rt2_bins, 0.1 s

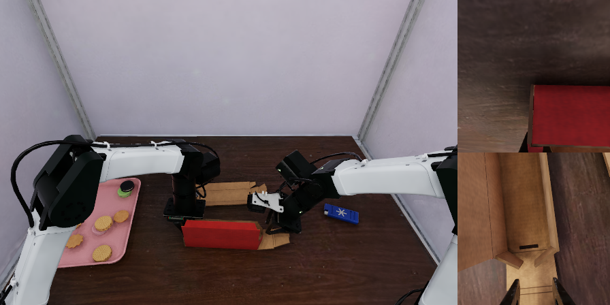R 252 -115 58, 4 49 -87, 99 -13 -3, 29. L 252 115 37, -21 4 -98, -5 -100 -3, 8. Camera -161 -2 665, 77 0 -64, 0 -100 0

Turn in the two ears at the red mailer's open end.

0 128 124 129 129 137 117 175 128 128 128 128 128 128 255
